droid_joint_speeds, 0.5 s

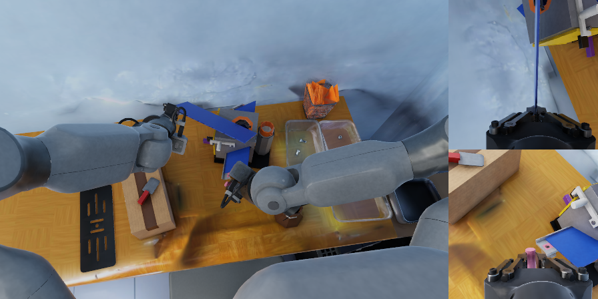R joints 43 52 -94 125 119 -29 42, 407 -20 121, 37 26 -89, 77 -62 14, 17. L joints 111 71 -54 -108 -50 25 -13, 625 106 236, 76 -21 -62, -53 35 -77, 3. Camera 103 34 990, 44 -6 -90, -13 -99 0

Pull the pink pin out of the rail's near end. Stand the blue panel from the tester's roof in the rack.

[0.03, 0.23, -0.28, -0.03, 0.77, 0.13, 0.12, 1.00, -0.20, 0.29, 0.02, 0.65, 0.10, -0.38, 1.64, 1.00]
